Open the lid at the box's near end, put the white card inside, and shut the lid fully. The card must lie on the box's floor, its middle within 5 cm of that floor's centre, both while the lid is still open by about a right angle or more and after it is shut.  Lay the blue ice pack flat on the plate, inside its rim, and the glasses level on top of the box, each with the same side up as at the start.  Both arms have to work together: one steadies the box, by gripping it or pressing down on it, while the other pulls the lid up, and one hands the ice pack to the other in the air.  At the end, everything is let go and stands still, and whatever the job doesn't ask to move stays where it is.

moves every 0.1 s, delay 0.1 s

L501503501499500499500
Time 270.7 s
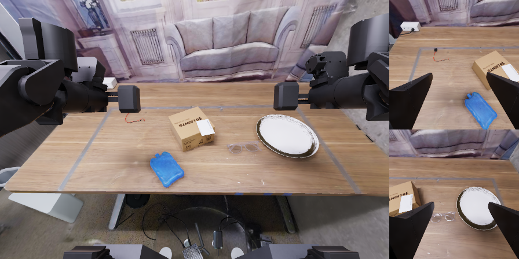C546 R570567341499564577600499502087 L447569340501564577600499500087

L506513502495499496500
L512526504490497492500
L518538505486494488500
L522548503482492486500
L525554500479490486500
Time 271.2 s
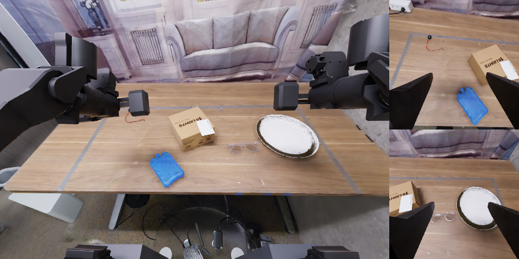C546 R570567341499564576600499502086 L452580342505575566599488506086

L527558495476488486500
L527560490475486488500
L526559485474485491500
L524556481475484493500
L521549479477484496500
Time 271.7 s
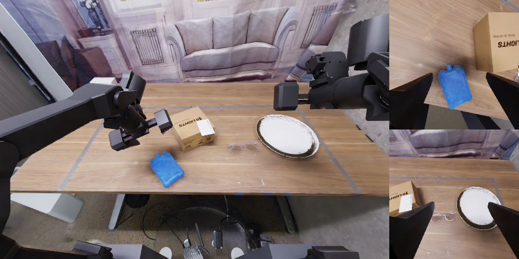C546 R570567341499565576600499502086 L465609336510594532590478537086

L518543479480486498500
L514535480483488500500
L510525484487491501500
L505515490492494501500
L503505496498498500500
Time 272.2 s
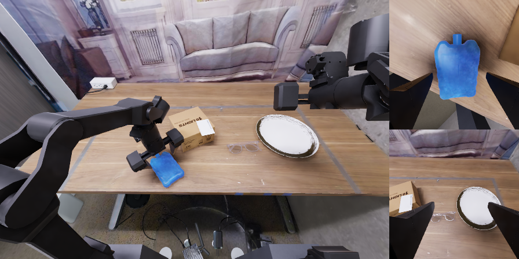C546 R570567341499565576600499502086 L472626327507600505579492560086

hold
hold
hold
hold
L501501500
L500503501
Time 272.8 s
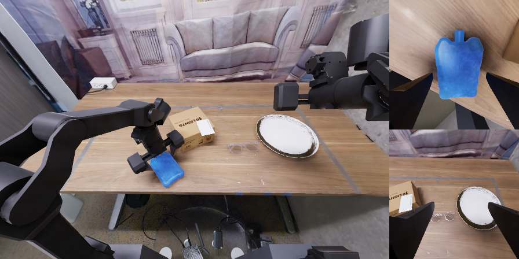C546 R570567341499565576600499502086 L472627326507600504579492561086

L500505500
L501506499
L501505500
L501504500
L501504500
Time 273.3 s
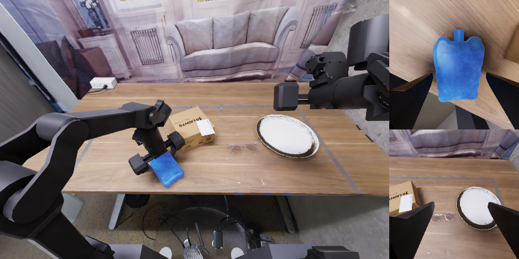C546 R570567341499565576600499502086 L473629326507600504579492561086

L500504500
L501504500
L500505500
L500505500
L499505500
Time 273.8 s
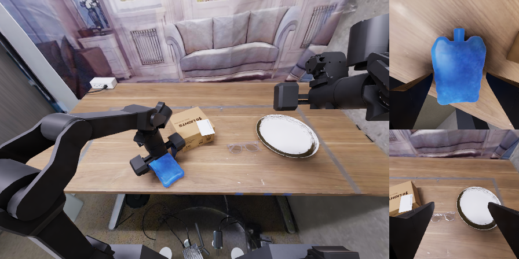C546 R570567341499565576600499502086 L473631326507600504579492561086

L500504499
L500504500
L501504500
L500505500
L500506500
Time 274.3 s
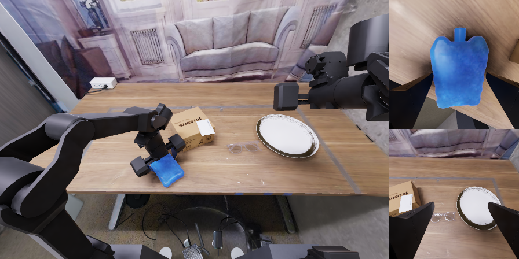C546 R570567341499565576600499502086 L473633326507600504579492561086

L500504500
L500503500
L500505500
L500506500
L500506500
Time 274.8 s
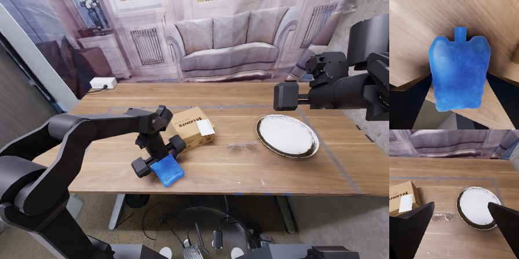C546 R570567341499565576600499502086 L473634327507600504579491561087

L500504500
L500503499
hold
hold
hold
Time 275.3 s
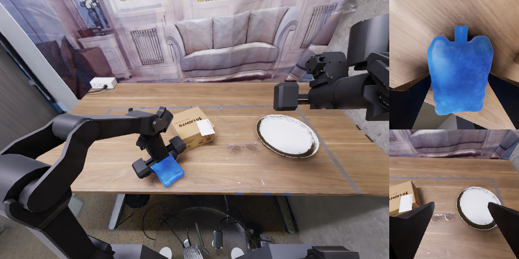C546 R570567341499565576600499502086 L473636327507600504579492561088

L500501499499499500489
L499501499499499500489
L499501499499499501490
L500500500500500500492
L500500500500500500492
L500500500500500500492
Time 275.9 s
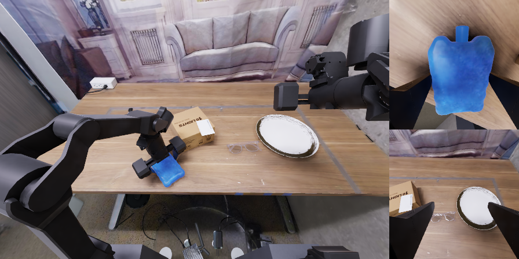C546 R570567341499565576600499502086 L473636326507600504578492562085

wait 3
L500500500500500500482
hold
L499493499
L499485499
L499475499
L498469499
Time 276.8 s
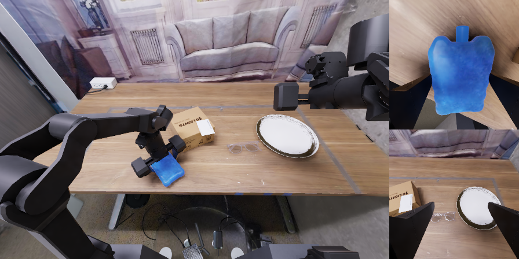C546 R570567341499565576600499502086 L473632326507600503578493562085

L499480500
L500492500
hold
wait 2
R496504498500500503500 L501495500
R490507495499499507500 L501492500
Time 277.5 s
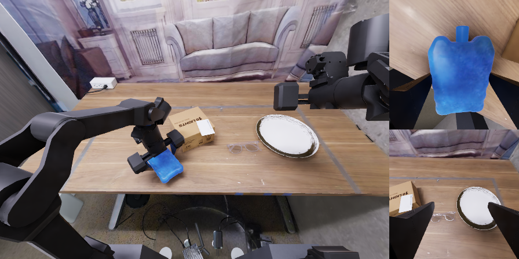C546 R570567341499565576600499502086 L472626326507600503578493562085

R487509494499499509500 L502490502501499499490
R487508494499499509500 L502490501
R491507496499500507500 L501492500
R491506496500499507500 L502492501501499499490
R489508495499499508500 L503492501
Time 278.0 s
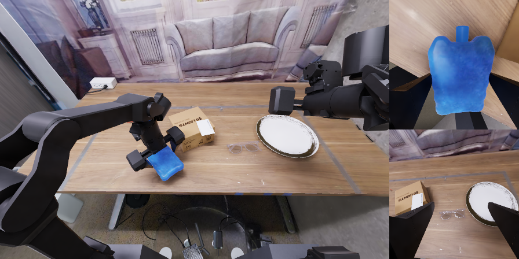C546 R565571338490565576599513502086 L473622326507600504578492563085

R487508494499499509500 L504490502502498499490
R488509493499499509500 L503491501
R489507494499499508500 L503492501
R489507495499499508500 L504492501501499499490
R489508495499499508500 L505493501
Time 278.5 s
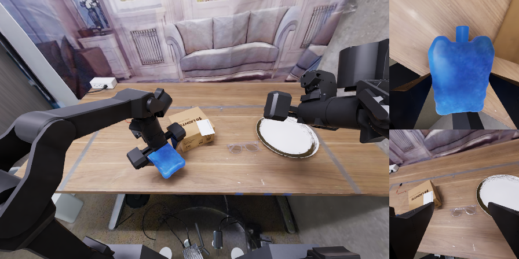C546 R559574335480563575596527503086 L475618327508600505576490564085

R488509494499499509500 L505492502501498498490
R488509494499500509500 L505491502
R490507495499500508500 L504493502
R490507495500499507500 L505493502501499499490
R489508495500499508500 L506493502
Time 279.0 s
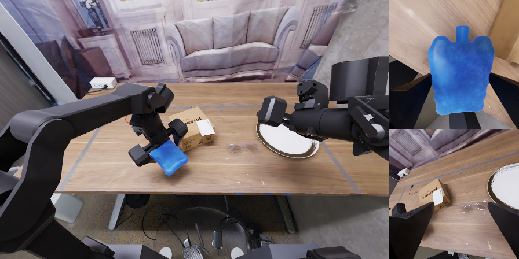C546 R554578332471561574592540503086 L477615328510599507575488566085

R487508495499499509500 L506492502502498499490
R487507494499499509500 L507493502
R490506495499499507500 L505494502501499499490
R490507496499499507500 L505494502
R489508495499499509500 L506495502500499499490
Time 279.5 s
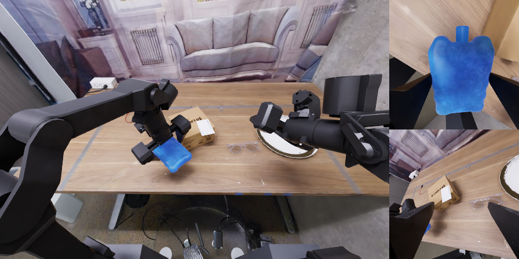C546 R548581330462557573585552504086 L480612328511599509573486567085

R488508495499499509500 L507494502501498498490
R488508495499500509500 L507494502
R490506496500500507500 L505494502
R491506496500499507500 L506494503500499499490
R490507495500499508500 L507495503
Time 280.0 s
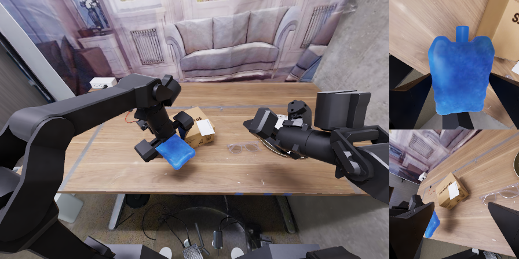C546 R543585328454551573577564504086 L483609329513599510572484568085

R487508494499499509500 L508496503500499499490
R487508494499499509500 L508495502501499498490
R491506496499499507500 L506496502
R491507495499499507500 L506497503
R490508495499499508500 L507497503500500499490
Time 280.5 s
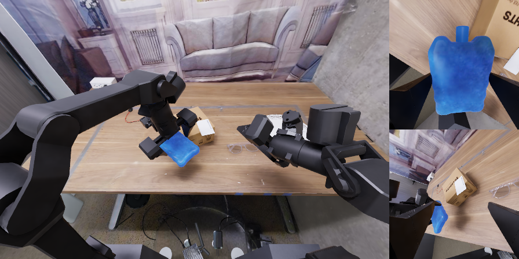C546 R538588326447545572568573504086 L486608330514598510570483569085

R488509494499499509500 L508497503
R488507494500499509500 L509496503500499498490
R490507494500500507500 L507497503
R490508495499499507500 L507497503
R490508494499499508500 L508499503499500499490
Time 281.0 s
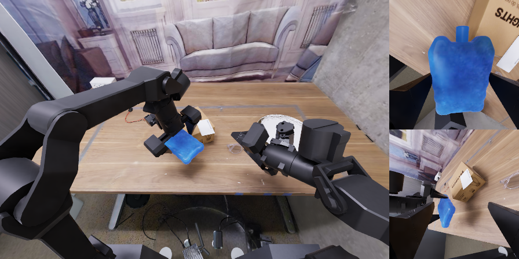C546 R532592322440537571556582504086 L490606332516598510569482570085

R489509494499499509500 L509498504
R489508494499499509500 L508498504500500498490
R490508495499499507500 L508498503
R491507496499499507500 L508498503
R492506498499499507500 L507499503499499499490
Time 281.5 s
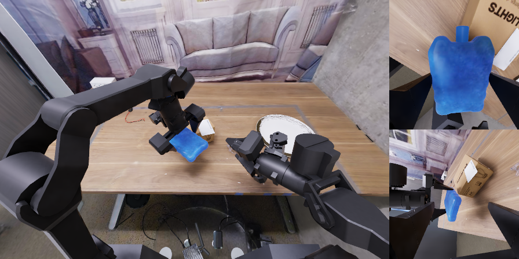C546 R527595320434529569544590504086 L494606334518598509569481570085

R492506498499499506500 L507499503
R493505498499500506500 L506499503
R494505498499500505500 L506499502
R495504499499500505500 L504499502500500499490
R495505498499499504500 L503499502
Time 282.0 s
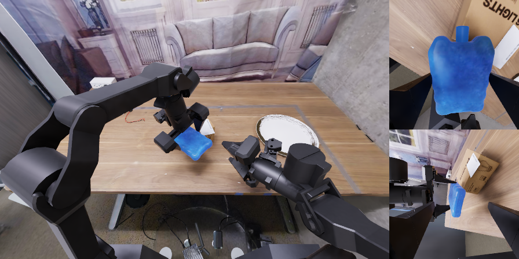C546 R523598319431523569535594503086 L497606335519598508568481571085

R497502499500499503500 L503499502
R496503500500499503500 L503499501
R495503501500500503500 L504498501
R496503501499500504500 L503499501500500499490
R496502501499500504500 L503499502
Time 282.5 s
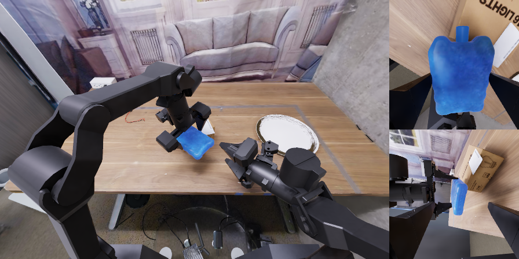C546 R521599319429519568529596504086 L499606335519598508568481571085

R497503501499500504500 L504500501
R496503501499500503500 L505499502500499499490
R496502501499500503500 L504499502
R496502501500500503500 L503499502
R496502502500500504500 L504499501
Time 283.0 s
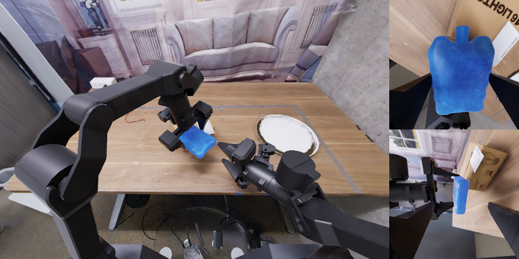C546 R519600319428515568523597503086 L500605336520598508567480572085

R496502502500500504500 L504499502
R496502501499500504500 L504498502500500499490
R498502501
hold
hold
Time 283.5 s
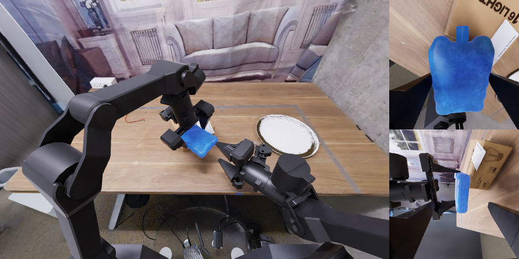C546 R518600320428511568517598502086 L502605337521597508567480572085

hold
hold
R496500504500500500479
R492501508500500500479
R489502510500499500491
R489501510500500500509
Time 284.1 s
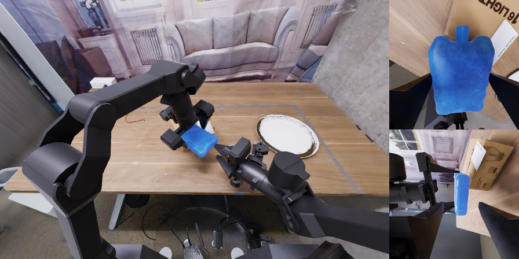C546 R516601322427512568517598502062 L502605337521597508567480572085

R493501506
R494501505500500500490
R494502507500500500490
R493500507
R493501506
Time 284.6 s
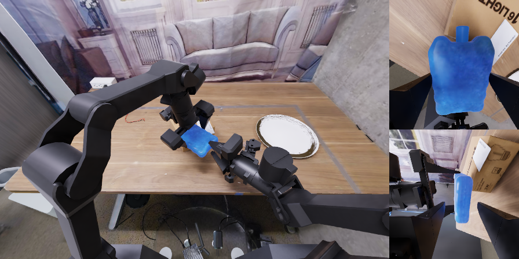C546 R512601325427512568518598502054 L502605337521597508567480572085

R494500506
R494500505
R495501505
R495501504
R496499503
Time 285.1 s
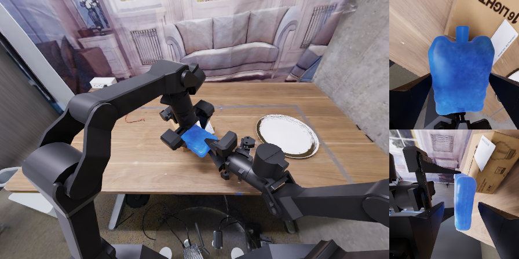C546 R510602328427512568518598502054 L502605337521597508567480572085

R497500502
R497501503
R496501503
R496501503
R497500503
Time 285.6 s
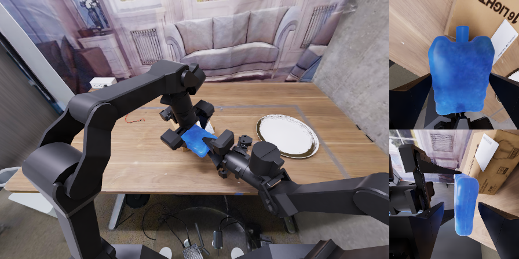C546 R508602330427512568518598502054 L502605337521597508567480572085

R496500503
R496501503
R496501503
R497500502
R497500502
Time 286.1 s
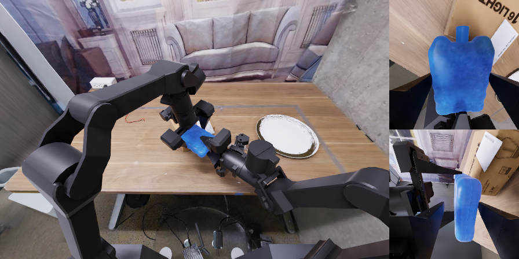C546 R506602331427512568518598503054 L502605337521597508567480572085

R497500503
R498500502
R499501500500500500487
R499501499500500500487
hold
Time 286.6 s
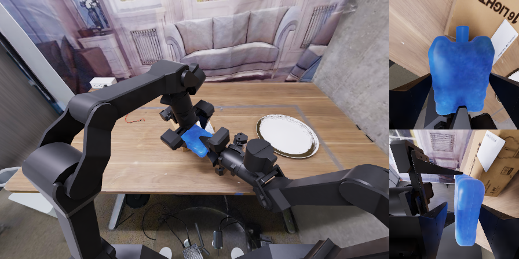C546 R505602332428511568518598503041 L502605337521597508567480572085

hold
hold
hold
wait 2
R501501500499500500479
R500501500500500500479
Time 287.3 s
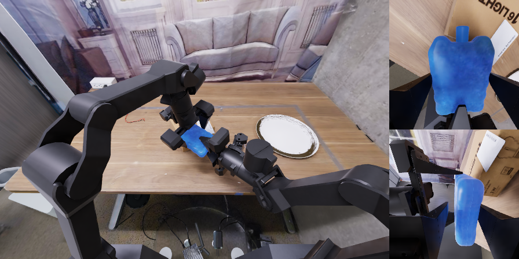C546 R505603332428512568518598503035 L502605337521597508567480572085

R500501501500500500492
hold
hold
hold
R500499500500500500476
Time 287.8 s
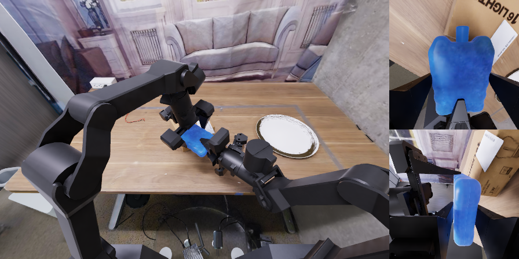C546 R505603332428512568518598502025 L502605337521597508567480572084

hold
R500500500500500500478
R500500500500500500478
R500500500500500500478
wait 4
L500501500500500500505
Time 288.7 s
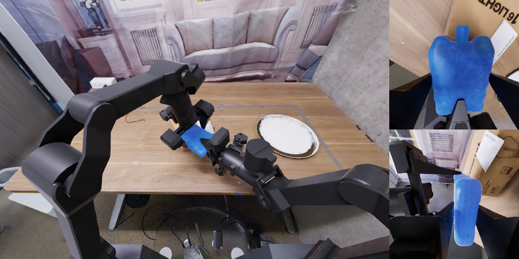C546 R505603332428512568518598502023 L502605337521597508567480572084

hold
hold
hold
hold
L498494499500500500514
L497488498
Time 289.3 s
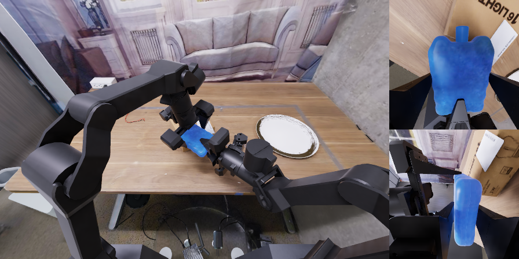C546 R505602332427512568518598502023 L502605337521597508567479572086

L495477497
R501503500 L494470497
R501503500 L497480498
L499493500
hold
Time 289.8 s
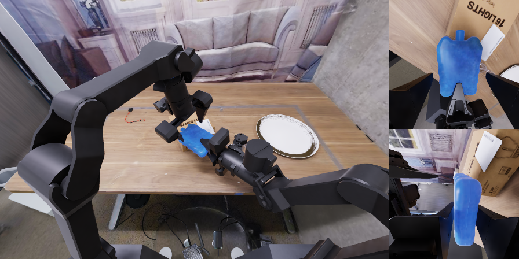C546 R505603332428512568518598502023 L500595336521597508566479572086

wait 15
R509499504499503500490
R532498514496509500490
R558494523493517500490
R571494523492520501490
R568495516492519501490
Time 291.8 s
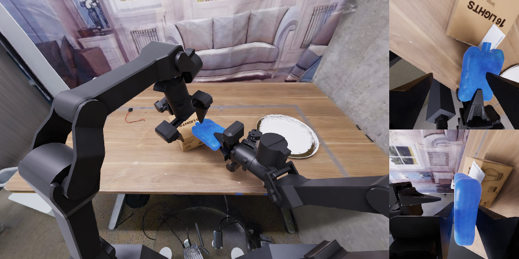C546 R521601338439516578518598493023 L500596336521597508566480572086

R547498508494513501490
R520499503498506501490
R504499500
hold
hold
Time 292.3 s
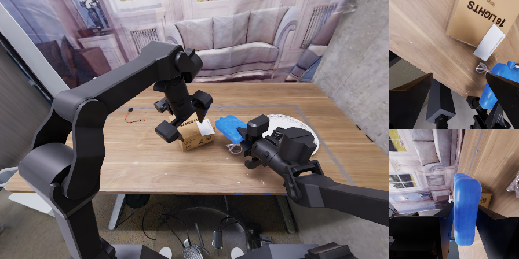C546 R537600342452520585514598485023 L500596336521597508566480572086

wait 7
R507501507498503499490
R527505522495510499490
R555510539491519498490
R583517548487527498490
R601521546485531499490
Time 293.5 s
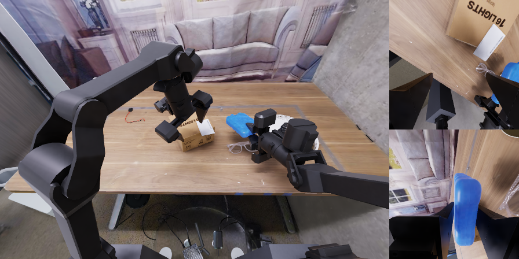C546 R551603352467529590512596474023 L500596336521597508566480572086

R611523535484532500490
R608522521485530501490
R589519509488524502490
R557513502493515501490
R523506500497506500490
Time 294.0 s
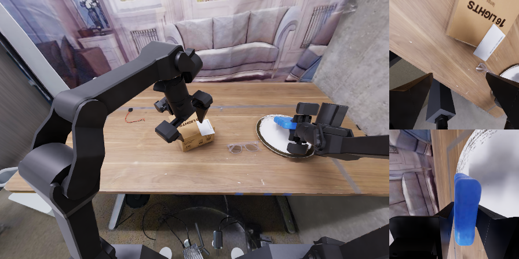C546 R600614364511551585493586450023 L500596336521597508566480572086

R503501501
hold
hold
hold
L500501500501501500500
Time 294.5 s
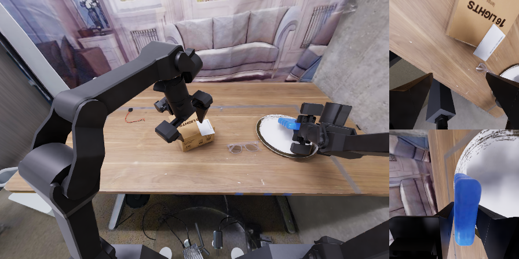C546 R603615364513552584491585449023 L500596336521597508566480572086

L500503502504504501500
L499506504509508502500
L499509505513513503500
L498511506515516504500
L498512506518518505500
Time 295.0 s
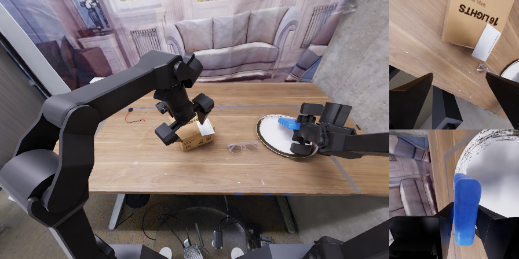C546 R603615364513552584491585449023 L499599337521596517576473559086

L496513505520520507500
L494514503521520508500
L493514501521520509500
L492513499521518510500
L491512497520517511500
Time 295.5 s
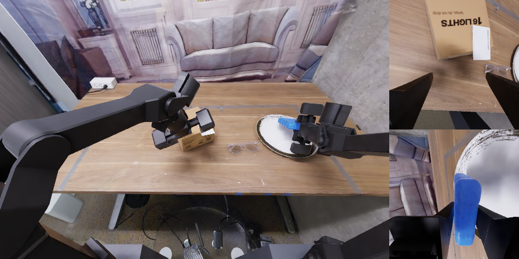C546 R603615364513552584491585449022 L496606338520588542594470519086

L491511496519514510500
L491509495516512509500
L491508495513510509500
L493505495510507507500
L496503496506504504500
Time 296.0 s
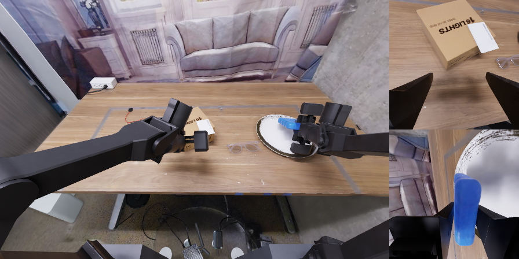C546 R603615364513552584491585449022 L492611336518577561598485490086

L499500499503502501500
hold
hold
hold
hold
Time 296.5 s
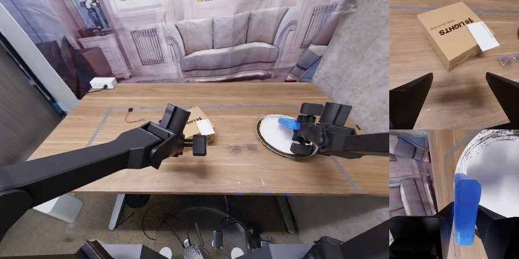C546 R603615364513552584491585449022 L491611335518575564598487487086

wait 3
L499502501
L498506503502501500500
L496513505504503501500
L494519507506504501500
L491521507507505501500
L489522505508506502500
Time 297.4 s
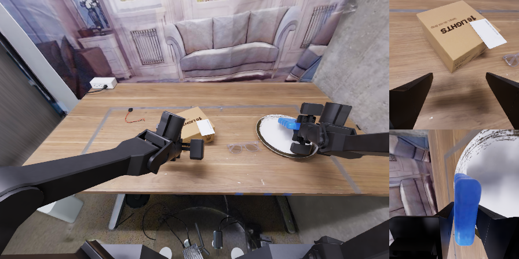C546 R603615364513552584491585449022 L489617337520571568598489482086

L487522502509506503500
L486520500509506503500
L486516499509505503500
L487513497508504503500
L490509496506503502500
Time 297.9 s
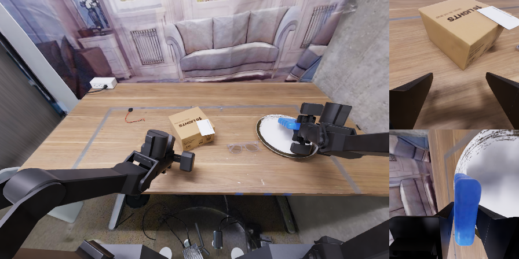C546 R603615364513552584491585449022 L482626338525561575596496471086

L495505497503502501500
L498502499
hold
hold
hold
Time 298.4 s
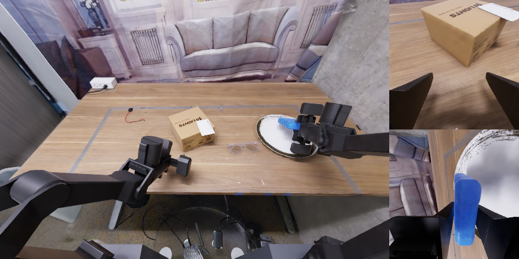C546 R603615364513552584491585449022 L480628337526558577595499469086

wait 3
R501506500
R500512500
R501512500
R500512500
R500513500
R500513500
